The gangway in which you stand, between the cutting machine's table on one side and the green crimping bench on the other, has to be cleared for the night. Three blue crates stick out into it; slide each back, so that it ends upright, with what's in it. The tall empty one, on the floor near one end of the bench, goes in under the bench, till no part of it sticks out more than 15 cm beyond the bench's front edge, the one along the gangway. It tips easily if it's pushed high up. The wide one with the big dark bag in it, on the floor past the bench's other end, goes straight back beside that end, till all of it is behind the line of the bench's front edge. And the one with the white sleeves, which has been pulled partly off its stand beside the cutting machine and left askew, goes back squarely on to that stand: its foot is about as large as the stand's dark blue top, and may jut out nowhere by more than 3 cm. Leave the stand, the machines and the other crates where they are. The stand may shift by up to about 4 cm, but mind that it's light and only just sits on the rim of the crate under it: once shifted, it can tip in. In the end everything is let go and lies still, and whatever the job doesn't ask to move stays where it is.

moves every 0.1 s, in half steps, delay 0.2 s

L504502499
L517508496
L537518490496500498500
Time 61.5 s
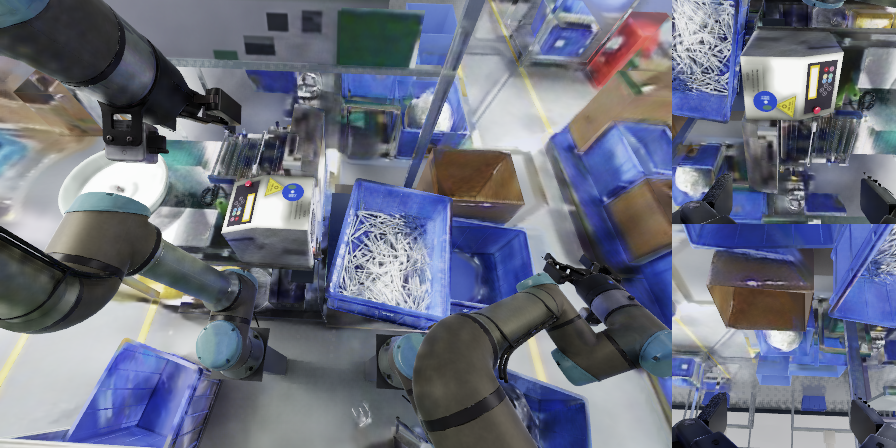C561 R654684327508553585400503508088 L450585338503588548400502504087

L559530483495500495500
L575544479491500495500
L588558473491500495500
L598572472491502495500
L603588466489502495500
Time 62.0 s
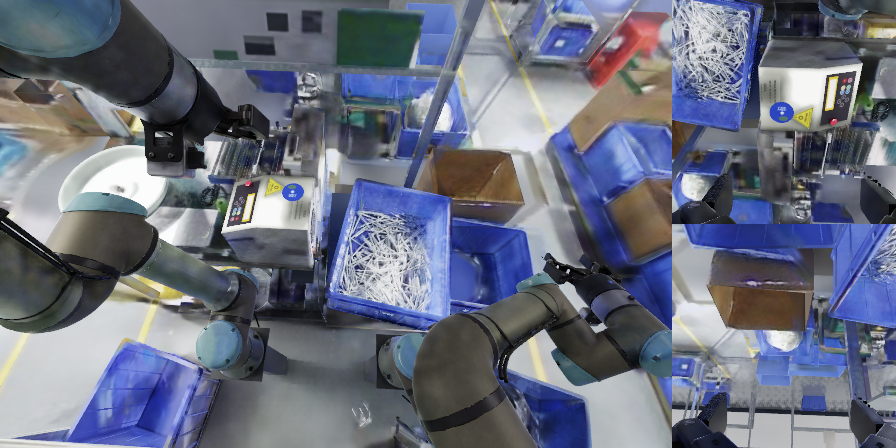C561 R654684327508553585400503508088 L461591335506589545400504504087

L607604463489502495500
L606618461487500492500
L602632458487502492500
L594642459487502492500
L584652458487502494500
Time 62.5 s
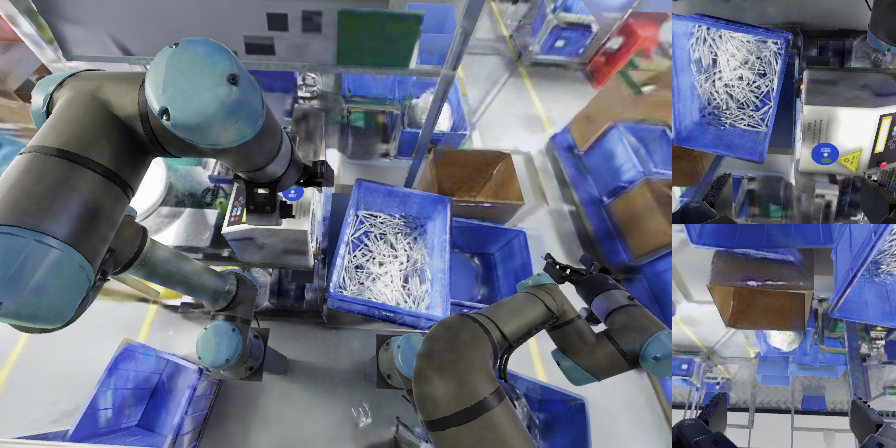C561 R654684327508553585400503508088 L487617326511593535401510505087

L574654459487502492500
L561656461487502494500
L547652463489502495500
L534646466489502495500
L526632469491502495500
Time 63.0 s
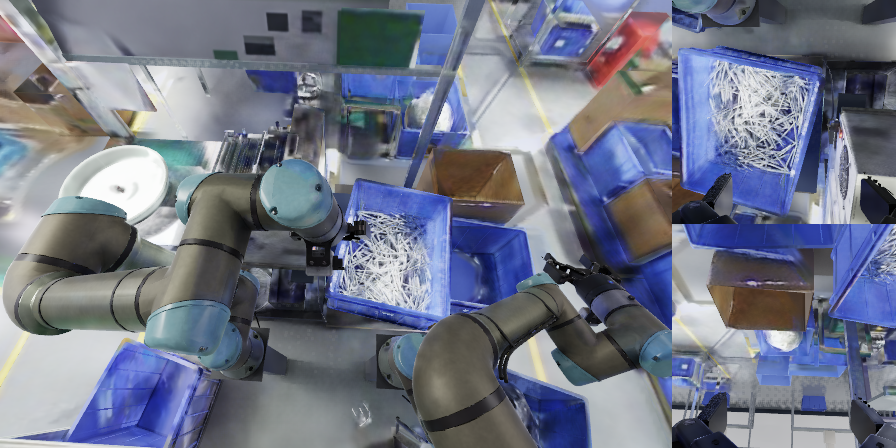C561 R654684327508553585400503508088 L502648318516595526401515505087

L517616476491502495500
L511594479492502497500
L504570486494502497500
L501542490
L500520496
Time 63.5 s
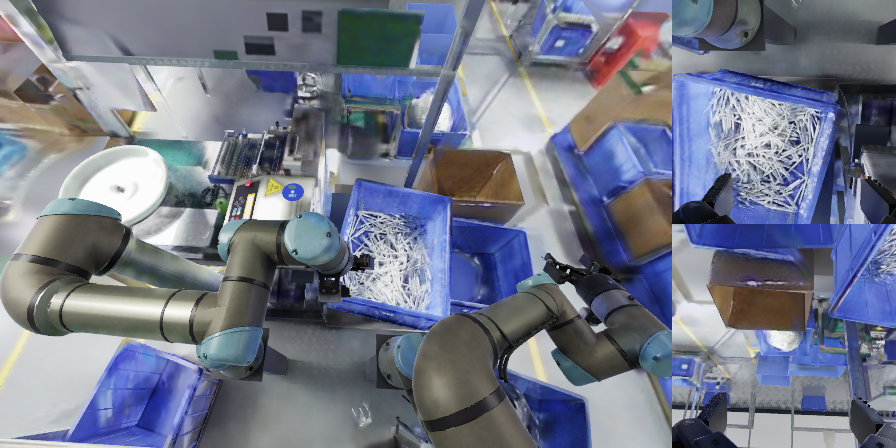C561 R654684327508553585400503508088 L507675312520596519402519505087

L500506498
L502500500
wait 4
L502508500
L506534501498500500500
L508572501496500501500
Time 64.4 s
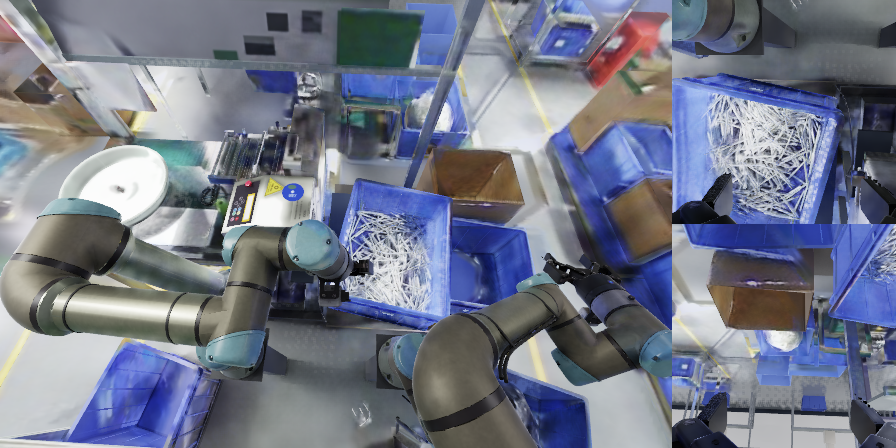C561 R654684327508553585400503508088 L508679311520596518402519505087

L510608503494500503500
L504638502491502505500
L493660505489502505500
L477674505489502507500
L461678507489502505500
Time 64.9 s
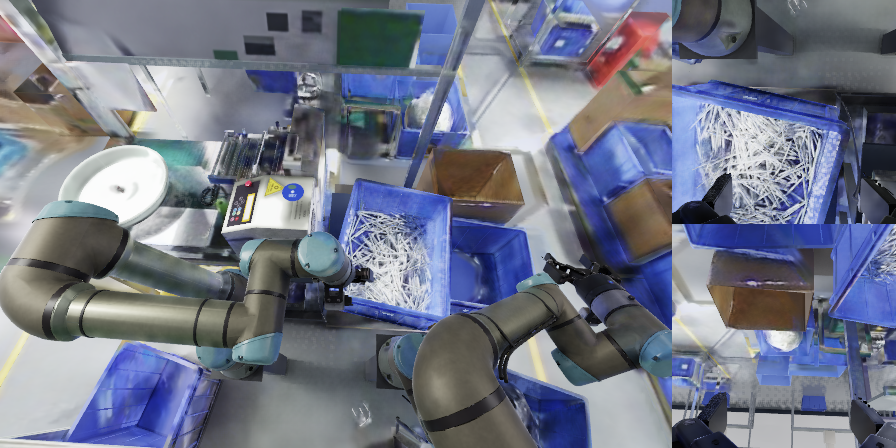C561 R654684327508553585400503508088 L509700312519597514402518505087

L445676505489502505500
L431666502488502503500
L422650498488502503500
L418626496490502503500
L424602495492502503500
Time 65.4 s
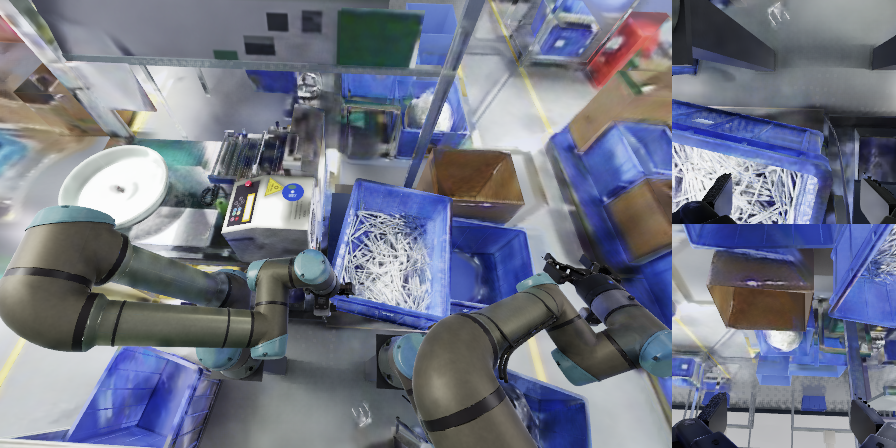C561 R654684327508553585400503508088 L498739313516599505401516505087

L438574492494500501500
L458546495
L480520496
L494504499
hold
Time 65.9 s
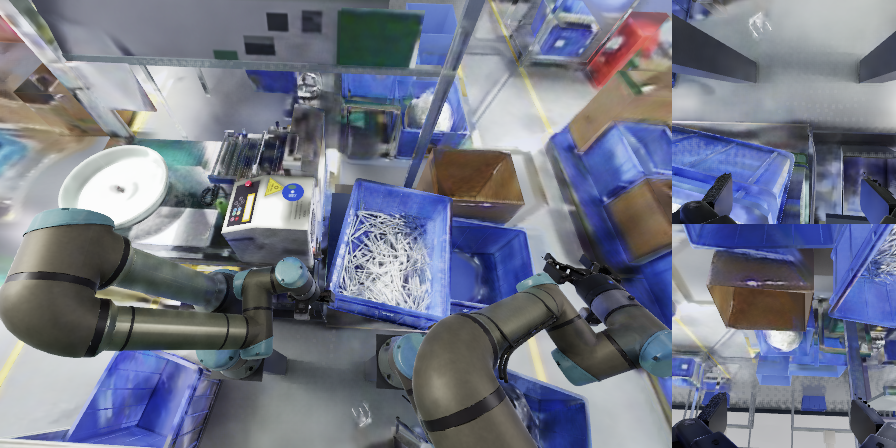C561 R654684327508553585400503508088 L485757312515599500401515505087

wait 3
R499510508498500504500
R493538527491500511500
R481580556479500522500
R464624582468500532500
R444658598457500537500
R423680601447500536500
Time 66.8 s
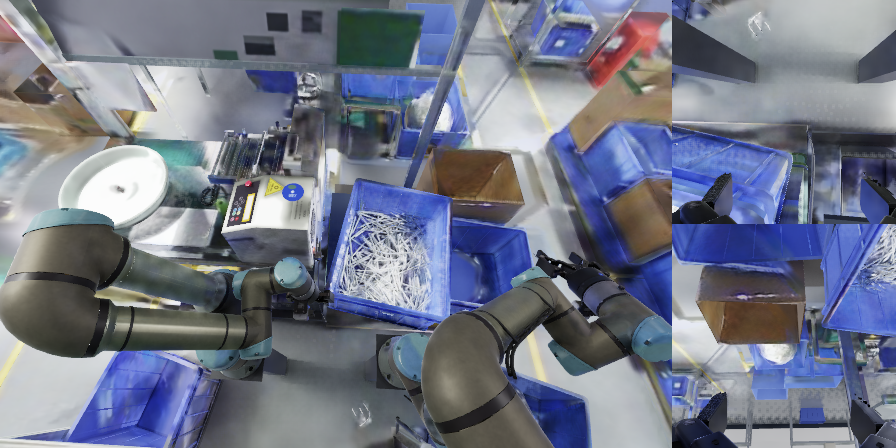C561 R652693333503560580400495508088 L484757312515599500401515505087

R404690595438500531500
R389692581433502522500
R381686564430502512500
R382670542434500500500
R392648525439498488500
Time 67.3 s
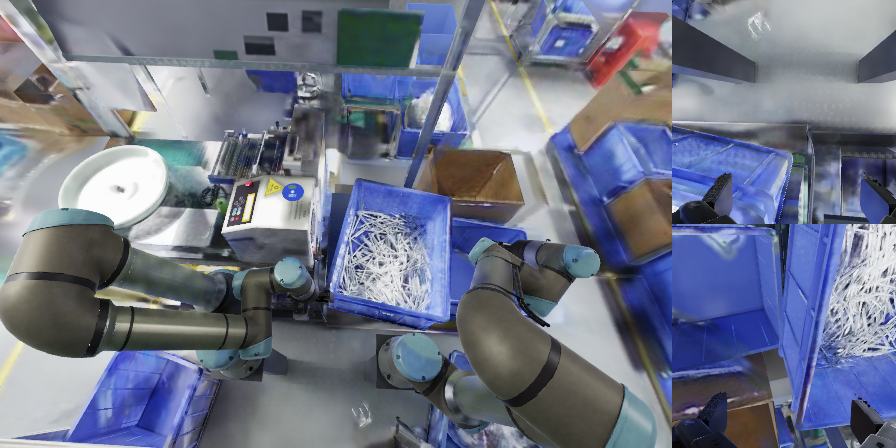C561 R629738356486590541404477518088 L484757312515599500401515505087

R408622511448498482500
R427594503458498479500
R448566500470496482500
R468538498481496488500
R486516498491498493500
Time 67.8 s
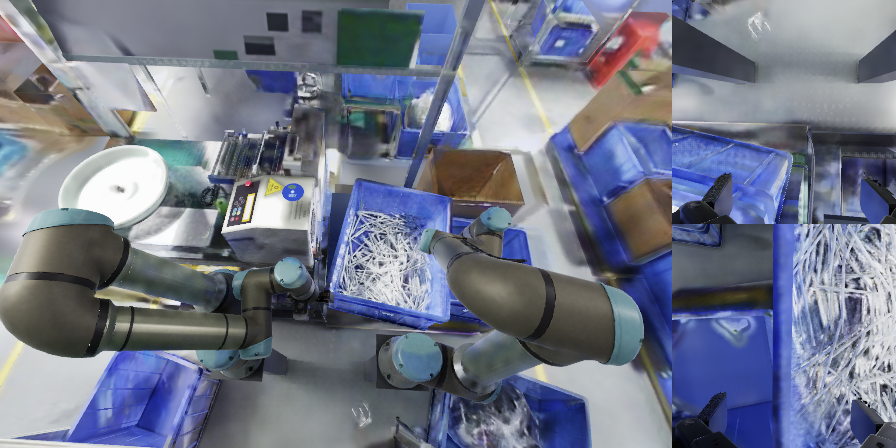C561 R611763359496600506403495522088 L484757312515599500401515505087

R496504500
hold
hold
hold
R508522499
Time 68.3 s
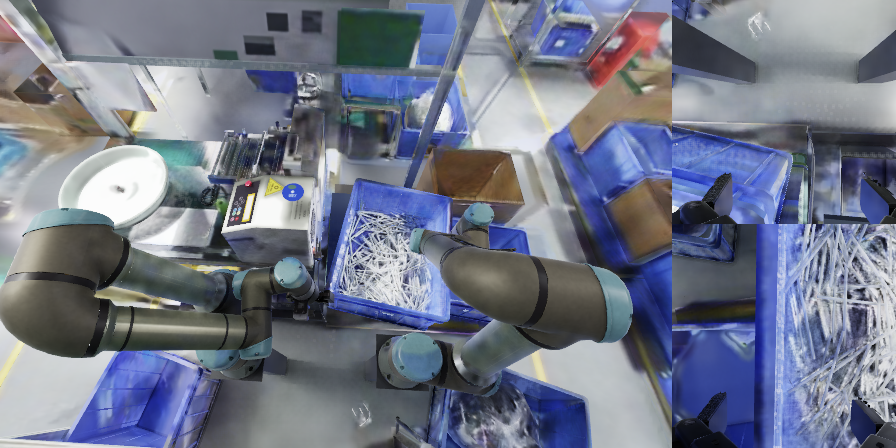C561 R608767359500600500402500521088 L484757312515599500401515505087

R525562495
R533580492
R521554493
R506516497
hold
hold
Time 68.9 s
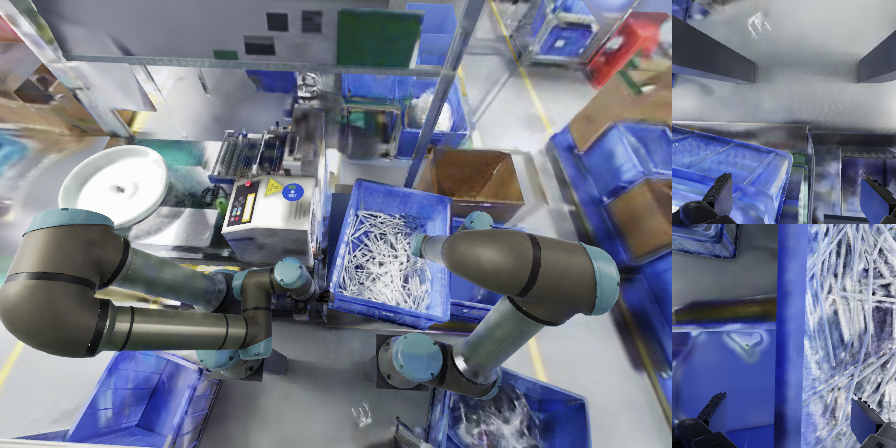C561 R612777358500600499402501521088 L484757312515599500401515505087

hold
R500500500502500500460 L508510503500500498460
R500500500502500500460 L516518504499500496460
R500500500500500500460 L521526507499500496460
R502500500500500500460 L519526506499500496460
R502500500500500500460 L519526506501500494460
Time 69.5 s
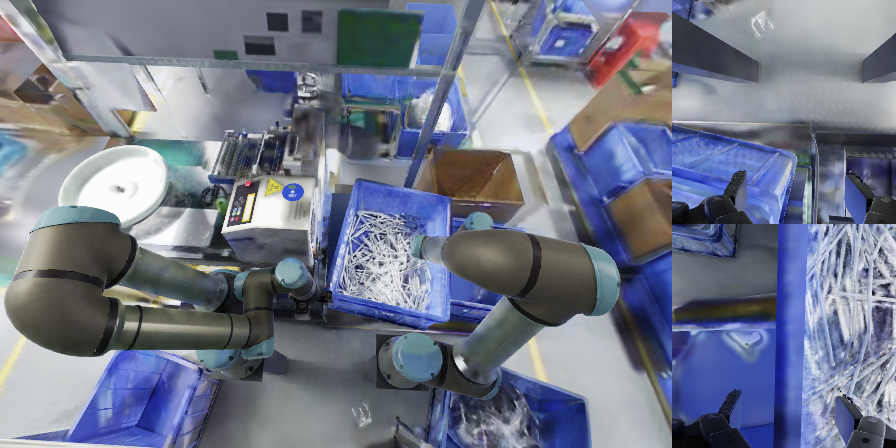C561 R612777358500600500402500521062 L486759312517599499402517505062

R500500502500500500460 L519526506501500494460
R498500500500500502471 L521526507501500494466
R502500498500500500484 L521526507499500496483
R502500498500500500483 L519526506499500494493
R502500500500500498484 L519526506
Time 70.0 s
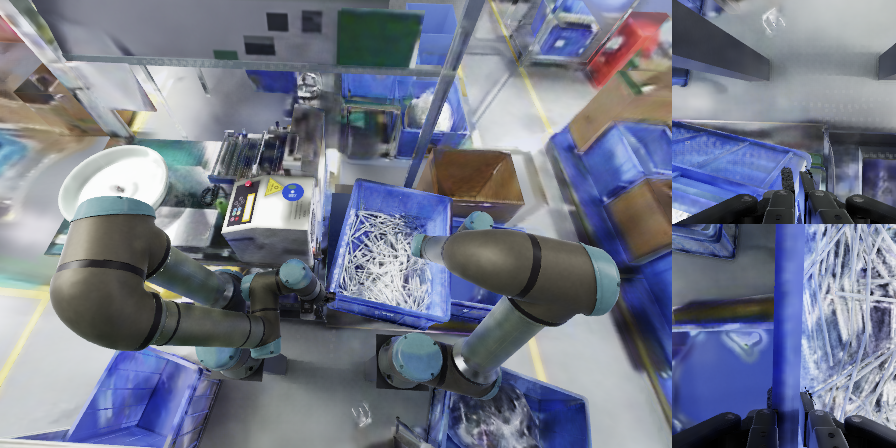C561 R612777358500600500402500521017 L491765314521598499402521505003

L519526506501500494500
L521524507499500494500
L516518504
L511512509
L510508515
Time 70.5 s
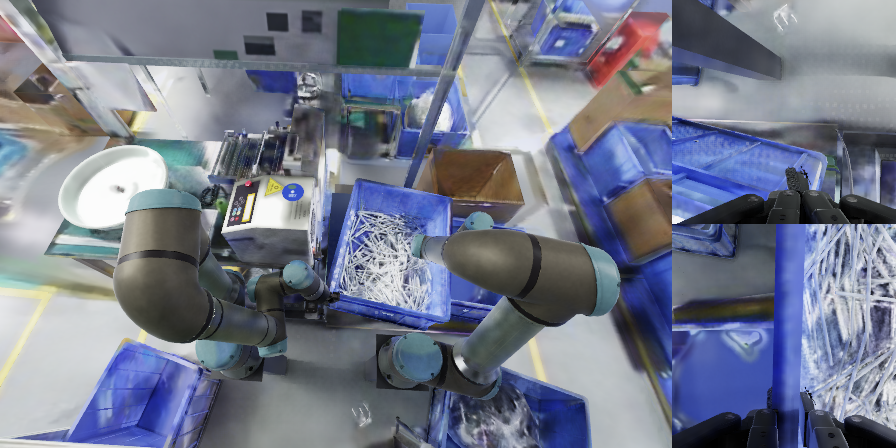C561 R612777358500600500402500521017 L496771315526597498404526505000

R499496508 L512504518502500502500
R498494516 L508502515501500506500
R495490524500498502490 L506500513503500508500
R492490529 L506498513501500506500
R490492529 L506498513503500506500
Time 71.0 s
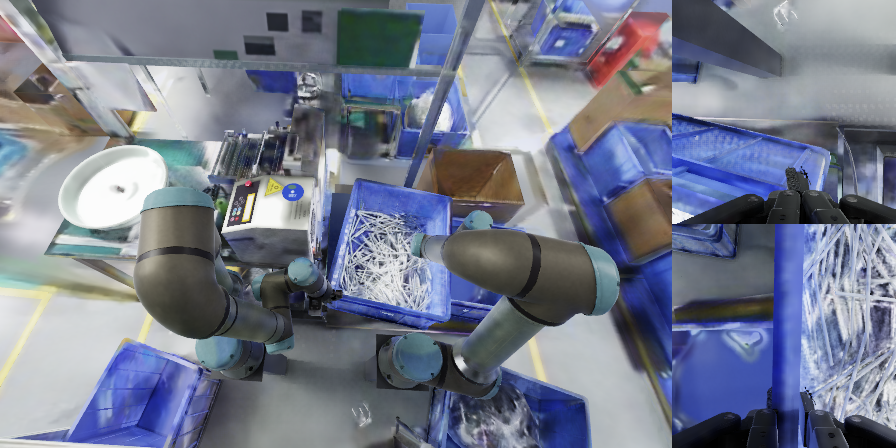C561 R612777359500600500402500521017 L498772318524597499403524505000

R490496529502498500490 L506498513501500506500
R490498529 L506500515501500506500
R490498529500496500490 L508498515501500506500
R490498529 L508498515503500506500
R491498527500496500490 L508498515503500506500
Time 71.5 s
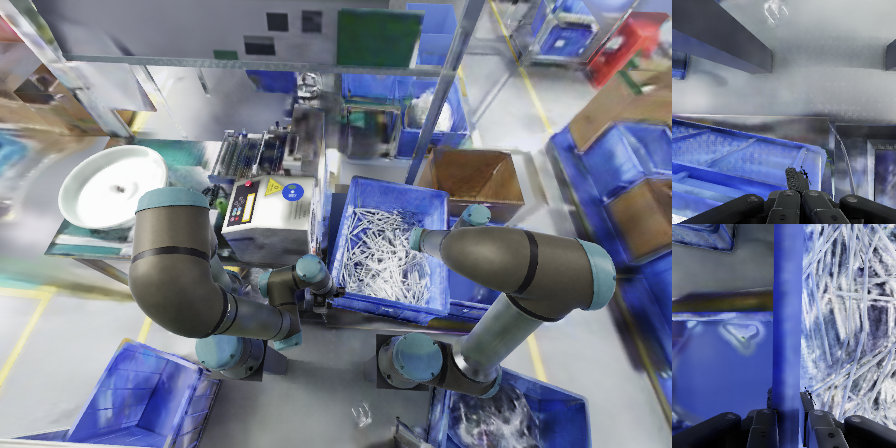C561 R610776365500600500402500519017 L499772321518598500402518505000

R491498527 L508498513501500506500
R490498529502496500490 L506500515501500506500
R490498529 L506500515501500506500
R490498529 L506500515503500506500
R490496529500498502490 L508498515
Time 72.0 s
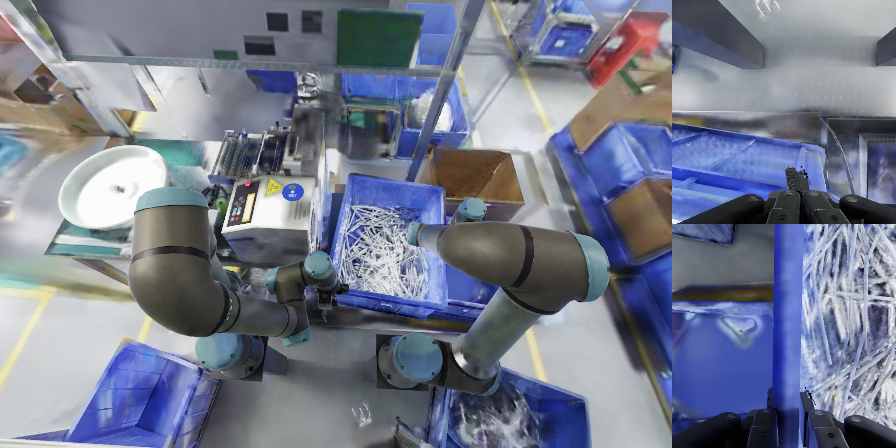C561 R609776370500600500401500517017 L500771323513599501401513506000

R490498529500496502490 L506500515501498504500
R490498529 L506500515501498504500
R488498529 L506500515501500506500
R490498529500498500490 L506500517503500506500
R490498529 L508500517
